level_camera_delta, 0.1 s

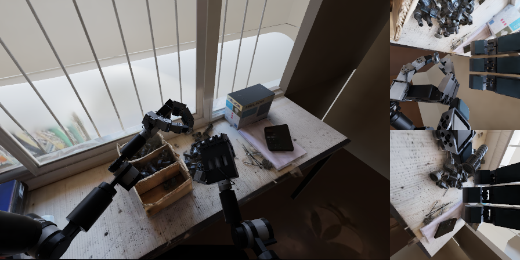R 81 622 454, 33 85 42, -40 53 -75, 12, tips -111 -70 127, -103 -103 121, -64 -102 118, -43 -121 112. L -21 496 514, 81 29 -51, 40 38 84, 32, tips -113 68 129, -101 104 130, -79 124 128, -55 142 121. Base. Camera 779, 0 71 71, 100 0 0

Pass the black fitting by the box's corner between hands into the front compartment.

R501491504504503500499t500500500i500500500m500499500r500499500 L505501506491498495499t500501500i500500500m500500500r500500500 B500500500
